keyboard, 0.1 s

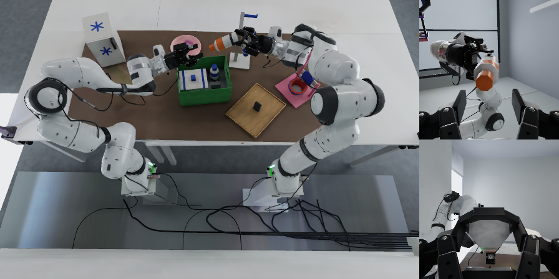R 125 753 757, -91 -40 -11, -11 -1 99, 61. L -41 821 745, 92 -38 9, -37 -93 -4, 61. Camera 1193, 1 93 36, 100 -1 0

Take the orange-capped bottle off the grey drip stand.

R> a1 x40 L> x1
